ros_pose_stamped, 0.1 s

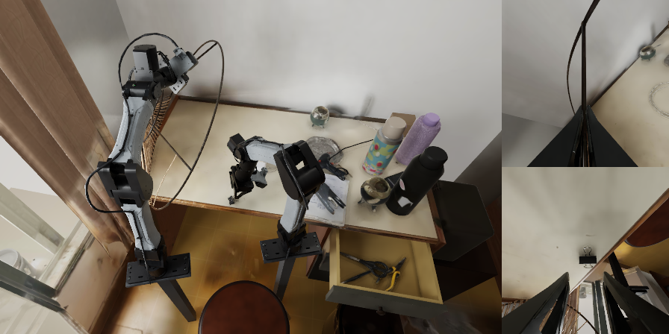R 230 -68 58, -4 31 -95, -100 -9 1, 48. L 484 46 437, 77 -58 -26, -60 -52 -61, 6. Camera -388 -13 969, 62 -11 -78, -17 -98 0
right_pose: {position: {x: 0.2303, y: -0.0680, z: 0.0576}, orientation: {x: -0.730, y: 0.665, z: 0.120, w: 0.104}}
right_gripper: {position: 0.0475}
left_pose: {position: {x: 0.4840, y: 0.0456, z: 0.4366}, orientation: {x: -0.627, y: 0.488, z: -0.607, w: 0.014}}
left_gripper: {position: 0.0057}

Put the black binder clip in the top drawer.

right_pose: {position: {x: 0.2283, y: -0.0628, z: 0.0588}, orientation: {x: -0.731, y: 0.660, z: 0.130, w: 0.112}}
right_gripper: {position: 0.0481}
left_pose: {position: {x: 0.4846, y: 0.0460, z: 0.4344}, orientation: {x: -0.625, y: 0.491, z: -0.607, w: 0.010}}
left_gripper: {position: 0.0000}
